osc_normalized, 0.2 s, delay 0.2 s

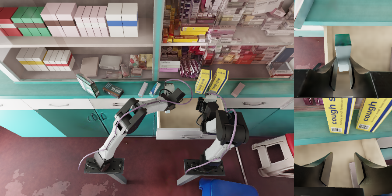R 383 -316 259, 95 -14 -28, -13 -99 6, 50. L 384 -88 220, 66 -2 -75, 2 -100 4, 24. Camera -165 26 1185, 53 2 -85, 2 -100 -1

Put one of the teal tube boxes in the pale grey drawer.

[0.096, -0.003, 0.019, -0.007, -0.039, -0.006, -0.15, -0.067, -0.036, -0.169, 0.005, 0.136, -0.006, 0.61]
